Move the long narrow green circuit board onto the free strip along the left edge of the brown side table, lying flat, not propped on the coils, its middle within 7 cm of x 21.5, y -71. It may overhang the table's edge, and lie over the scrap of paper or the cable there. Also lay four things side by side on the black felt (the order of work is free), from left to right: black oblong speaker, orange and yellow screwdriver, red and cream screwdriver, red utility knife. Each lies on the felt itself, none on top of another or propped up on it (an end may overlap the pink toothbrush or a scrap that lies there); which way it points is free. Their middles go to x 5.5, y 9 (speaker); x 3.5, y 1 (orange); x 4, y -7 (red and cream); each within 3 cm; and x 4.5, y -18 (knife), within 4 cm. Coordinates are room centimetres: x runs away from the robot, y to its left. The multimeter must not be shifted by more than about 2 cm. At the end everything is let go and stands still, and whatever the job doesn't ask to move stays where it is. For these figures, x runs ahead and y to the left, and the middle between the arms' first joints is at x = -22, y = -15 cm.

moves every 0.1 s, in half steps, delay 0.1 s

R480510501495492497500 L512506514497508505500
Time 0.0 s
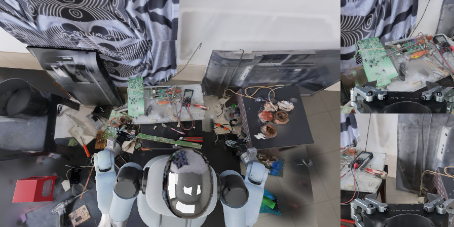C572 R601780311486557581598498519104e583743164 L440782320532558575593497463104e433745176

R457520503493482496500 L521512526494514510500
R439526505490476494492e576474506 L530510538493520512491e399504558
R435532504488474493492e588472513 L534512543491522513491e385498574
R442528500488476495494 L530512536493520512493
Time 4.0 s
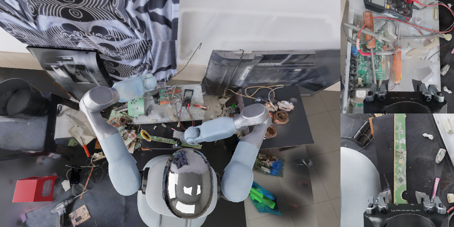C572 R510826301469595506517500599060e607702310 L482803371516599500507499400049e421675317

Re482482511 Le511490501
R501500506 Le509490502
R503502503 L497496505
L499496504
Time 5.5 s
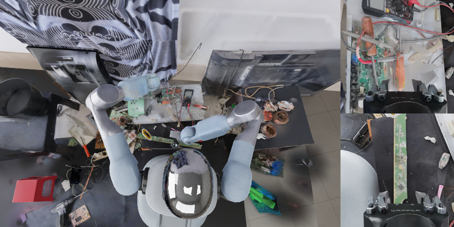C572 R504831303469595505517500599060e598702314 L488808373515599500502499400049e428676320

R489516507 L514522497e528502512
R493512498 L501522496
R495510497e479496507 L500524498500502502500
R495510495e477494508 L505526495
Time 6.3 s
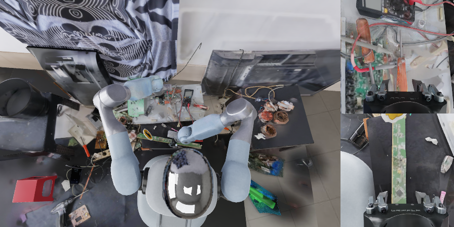C572 R502835304470595506517499599060e591702317 L490814374515599500500500400049e434679323

R499506496 L500520494e516502506
R497506495 L497516495
R497504495 L500512498
R499504494 L501510496
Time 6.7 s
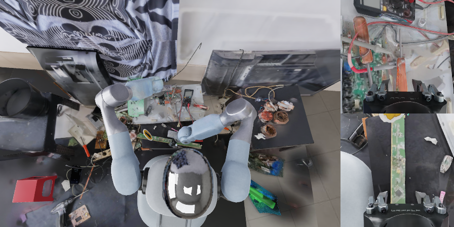C572 R502835304470595506517499599060e591702317 L491816374515599500500500400049e436680323

R499504494 L500510494
R499504494 L500508494
R499504494 L500508492
R499504494 L500508492
R499504494 L500508492
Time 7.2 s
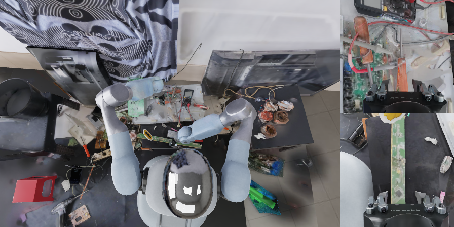C572 R502835304470595506517499599060e591703317 L491817373515599500500500400049e436680324

R499504494 L500506494
R499504494 L500502498
R499504494
R499504494
R500504494
R500504494
R499504494
R500502494498502499492 L500500500500500500490
R500502494498502499492 L500500500500500500490
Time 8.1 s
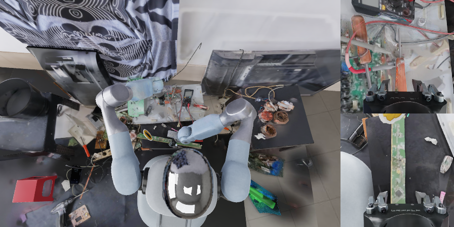C572 R502835304470595506518500598058e591703317 L491817373515599499500499400046e436680324

R499502496500500500472 L500500500500500500460
R500502500500500500475 L500500500500500500460
R502502501500500498483 L500500500500500500472
R504498501500500498489 L500500500500500500480
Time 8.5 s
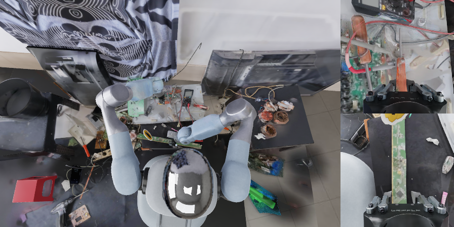C572 R501835303470595505517500598042e591703317 L491817373515599499500499400022e436680324

R504498501500500498489 L500500500500500500480
R504498501500500500489 L500500500500500500480
R500492502 L499498496
R498486500 L500496492
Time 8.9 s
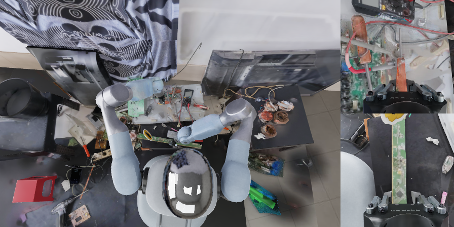C572 R502835303470595505517500599042e590702317 L491817373515599499500499400022e436680324

R487484499 L501494487
R475484500 L501490487
R465488499 L500482492
R463490499 L499476496
